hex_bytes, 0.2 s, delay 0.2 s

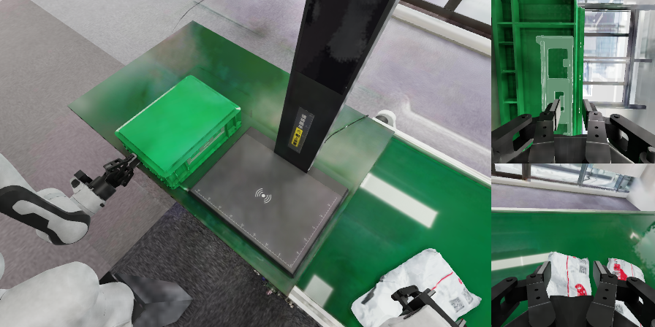R 393 579 -26, 81 50 31, 48 -26 -84, 52. L -394 777 417, 60 3 80, 1 -100 2, 28. Camera 878, 0 89 46, 100 0 0

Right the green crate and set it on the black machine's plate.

8008008008008008006487FE804802800800800AC0
